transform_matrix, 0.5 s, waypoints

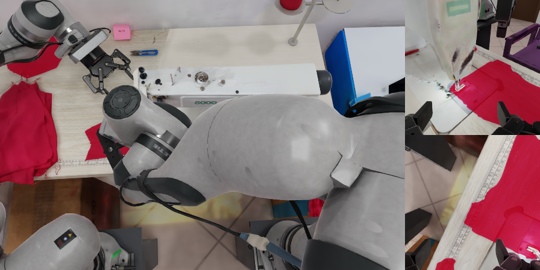R 282 109 101, 0 0 -100, 90 43 0, 89. L 501 200 79, -61 -62 -49, -71 70 0, 89. Camera 65 -8 908, 31 -4 -95, -6 -100 2
right matrix: -0.426 0.905 0.000 0.282 0.905 0.426 0.002 0.109 0.002 0.001 -1.000 0.101; gripper: 0.089
left matrix: -0.347 -0.709 -0.614 0.501 -0.350 0.705 -0.617 0.200 0.870 0.000 -0.492 0.079; gripper: 0.089

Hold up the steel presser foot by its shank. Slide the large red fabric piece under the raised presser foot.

right matrix: -0.427 0.904 -0.002 0.283 0.904 0.427 0.000 0.111 0.001 -0.002 -1.000 0.098
left matrix: -0.373 -0.710 -0.597 0.496 -0.375 0.705 -0.602 0.213 0.848 -0.001 -0.529 0.074
